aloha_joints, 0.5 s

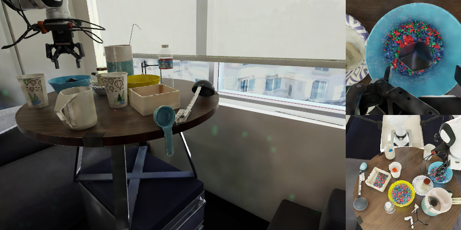R joints 37 13 -9 -94 1 103 -8, 539 290 110, -7 -4 -100, -60 80 0, 88. Camera 55 -603 234, 76 54 -36, 57 -82 -3
[0.638, 0.231, -0.152, -1.641, 0.013, 1.805, -0.140, 1.00]

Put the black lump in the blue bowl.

[0.639, 0.228, -0.154, -1.576, 0.007, 1.729, -0.130, 1.00]
